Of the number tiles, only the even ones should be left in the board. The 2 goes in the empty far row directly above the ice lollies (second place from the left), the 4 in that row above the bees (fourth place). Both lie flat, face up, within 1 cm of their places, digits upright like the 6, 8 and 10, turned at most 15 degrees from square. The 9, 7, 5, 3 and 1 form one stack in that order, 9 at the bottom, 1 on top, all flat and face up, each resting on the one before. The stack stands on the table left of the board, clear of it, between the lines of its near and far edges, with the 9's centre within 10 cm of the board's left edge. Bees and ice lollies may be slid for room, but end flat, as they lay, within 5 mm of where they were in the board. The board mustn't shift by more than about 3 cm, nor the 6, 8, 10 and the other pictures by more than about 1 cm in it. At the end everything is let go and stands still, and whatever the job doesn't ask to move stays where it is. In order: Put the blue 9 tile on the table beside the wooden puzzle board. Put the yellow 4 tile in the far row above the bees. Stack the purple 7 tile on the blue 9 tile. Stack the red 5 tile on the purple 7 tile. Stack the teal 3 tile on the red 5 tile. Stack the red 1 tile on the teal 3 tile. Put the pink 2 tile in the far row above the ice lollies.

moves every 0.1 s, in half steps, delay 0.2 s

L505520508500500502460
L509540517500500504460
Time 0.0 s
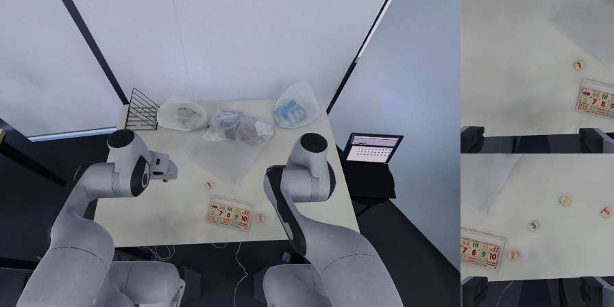C562 R548716332502600501600498501078e549630216 L423715334502600500600498501078e423630219

L527590534500496504460
L544634548500492504468
L574674550498482502490
L599694546496476500500
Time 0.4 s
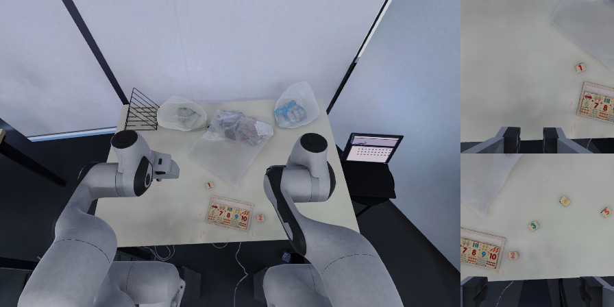C562 R548716332502600501600498501078e549630216 L424720337501600501600499501015e424628224

L626694532494464498507
L641688517494454498500
L659672494494442498500
L668656479496432498500
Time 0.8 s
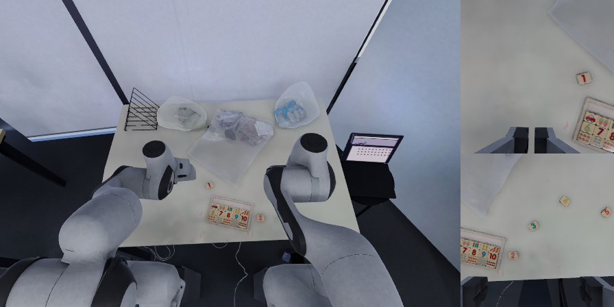C562 R548716332502600501600498501078e549630216 L437745342499600502599501514005e426624247

L678638458498422498500
L685624444498412498500
L691610423498396498500e581552617
L698604403500384498500e607556589
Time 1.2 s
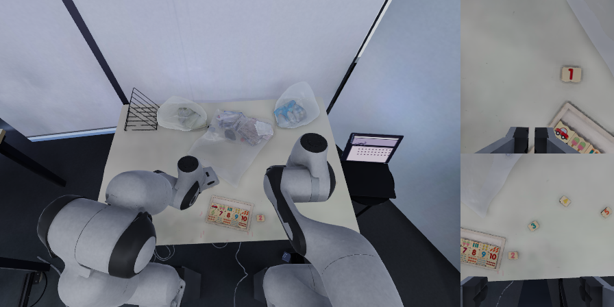C562 R548716332502600501600498501078e549630216 L459766338499600500590501545005e432626271

L689590392500378498500e620552558
L677580388500374500500e628550530
L642564403500390500500e613542513
L608550422500410500500e594534501
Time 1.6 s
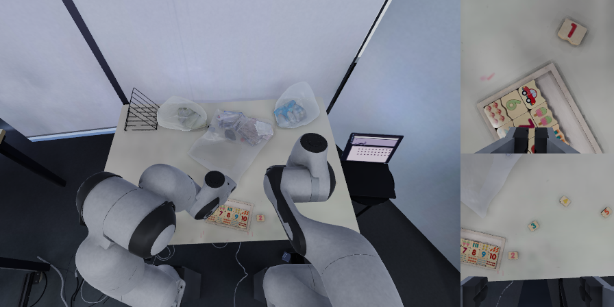C562 R548716332502600501600498501078e549630216 L482776327500600499562501578005e441631282

L566546455500440500500
L527544486502468500500
L503538508502482500500
L495534512502490500500
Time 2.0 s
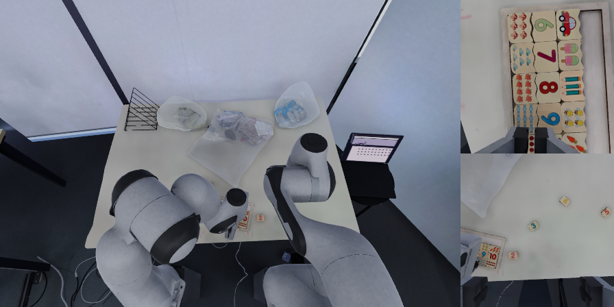C562 R548716332502600501600498501078e549630216 L498783315500600499527501596005e453635282

L499526508500494500500
L504518502
L506512500
L506508500
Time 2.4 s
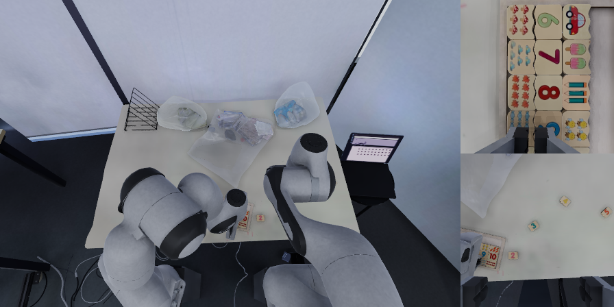C562 R548716332502600501600498501078e549630216 L498787316499600499522501597005e456638284

L504508498
L504506498
L502506498
hold
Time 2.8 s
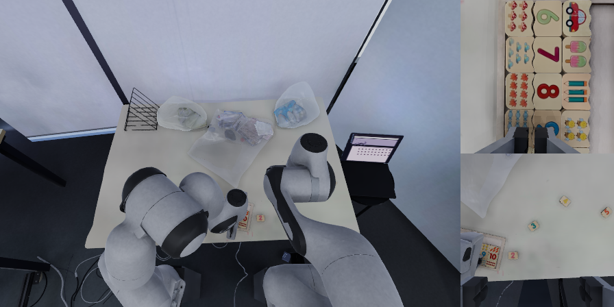C562 R548716332502600501600498501078e549630216 L498787316500600499522501598005e457638285

hold
hold
hold
hold
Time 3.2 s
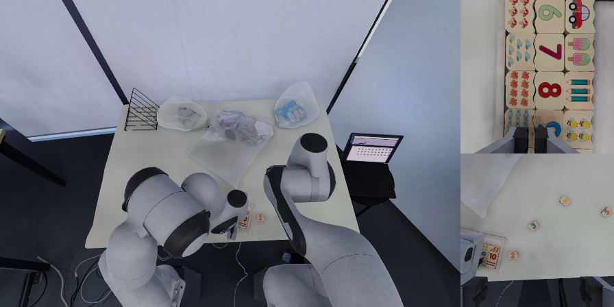C562 R548716332502600501600498501078e549630216 L498788316500600499521501598005e458639285

L500504500
L502510502
L502516502
L502520500
L500518500
L500514500
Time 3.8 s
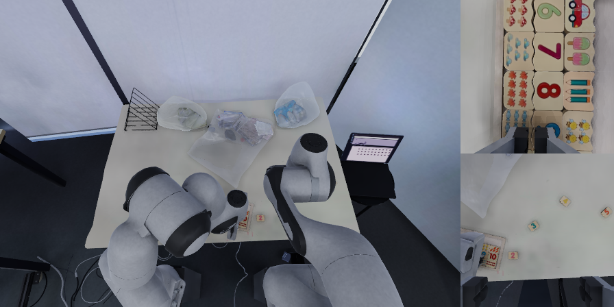C562 R548716332502600501600498501078e549630216 L498789316500600499521501598005e459640286

L500510500
L502504500
hold
hold
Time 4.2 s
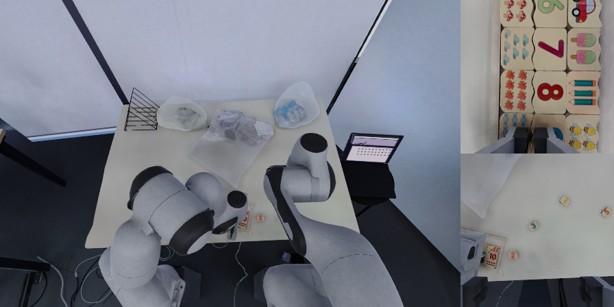C562 R548716332502600501600498501078e549630216 L498791316500600499521501598005e460641287

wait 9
L496506498
L492506497
L492508497500500500529
L490508497500500500529
L490508495500500500516
L490508493
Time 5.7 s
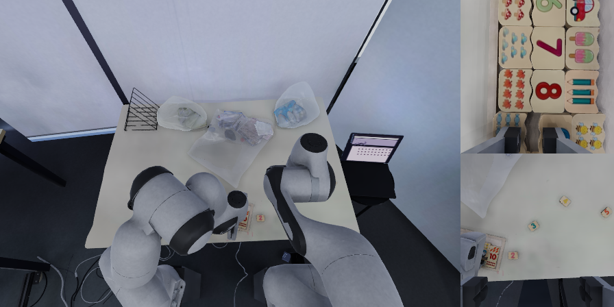C562 R548716332502600501600498501078e549630216 L499791317500600500521500598026e460641287

L491508491
L491508491
L489496491
L489484491
L489472491
L489460491
L492458501500500502482
L495458512500500502482
L503458538
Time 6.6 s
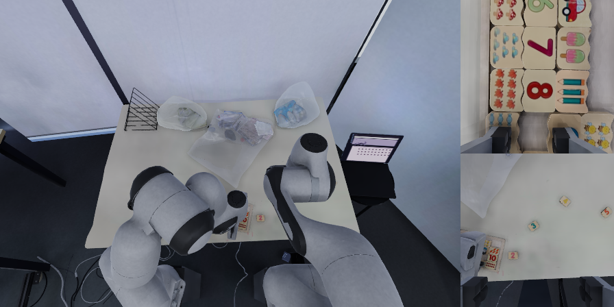C562 R548716332502600501600498501078e549630216 L499790317501600500521500598027e460641287

L509460561500500502508
L509462563
L504466554
L497484532
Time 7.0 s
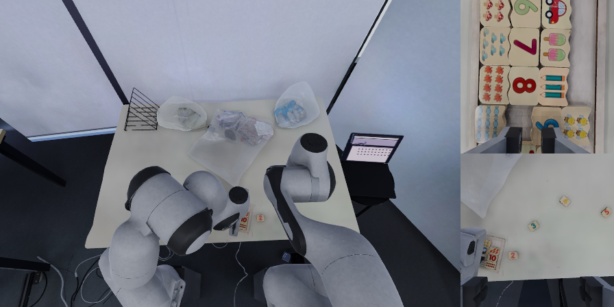C562 R548716332502600501600498501078e549630216 L501788322501600501520499598015e459640287

L495502514496504502500
L494510504496504502500
L494512502496504502500
L496506504
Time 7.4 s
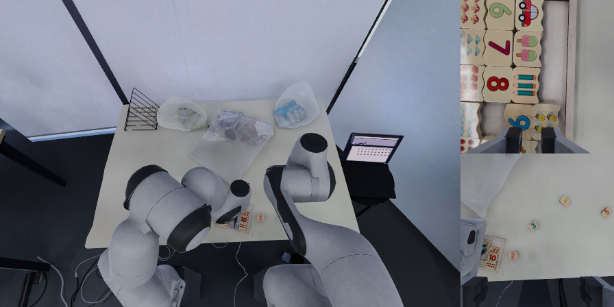C562 R548716332502600501600498501078e549630216 L502787327500600501519499598015e458641288

L498498506
L498492506
L498488506
L496486506
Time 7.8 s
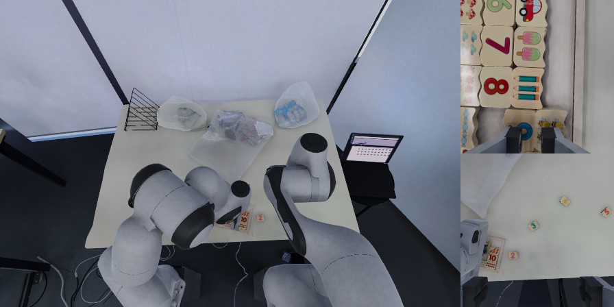C562 R548716332502600501600498501078e549630216 L501790326499600500519500598015e460642289

L496486506
L496488504
L496488500
L498488498
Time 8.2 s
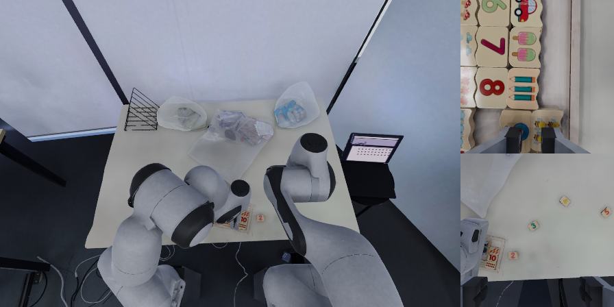C562 R548716332502600501600498501078e549630216 L501790327500600500520500598015e459642290

L498490496
L496494494
L494496494
L492498493
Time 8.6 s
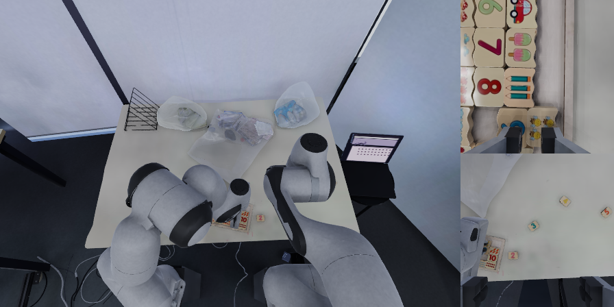C562 R548716332502600501600498501078e549630216 L502789328501600500521500598015e458642290

L494500496
hold
hold
hold
